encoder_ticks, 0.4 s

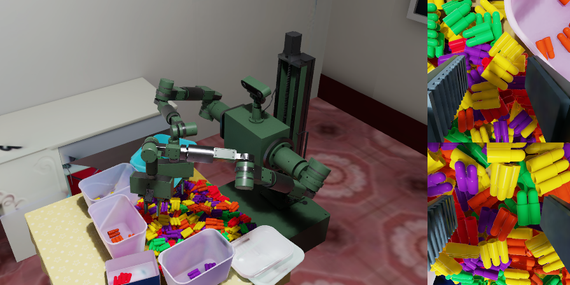R joints 24 106 2 -59 -71 -96 11, 543 50 136, 7 2 -100, -91 41 -5, 61. L joints -37 92 36 -41 47 -94 103, 690 147 178, 12 8 -99, 70 -72 3, 42. Torso joints 208. Base. Camera 1170 1265 1306, -46 -68 -56, -83 56 0
2326,3251,2075,1378,1241,954,2171,61,1629,3091,2462,1581,2586,974,3218,42,208,0,0,2048

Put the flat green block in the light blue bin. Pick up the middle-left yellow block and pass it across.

2322,3269,2075,1376,1246,965,2213,62,1628,3084,2474,1572,2571,939,3149,62,208,0,0,2048
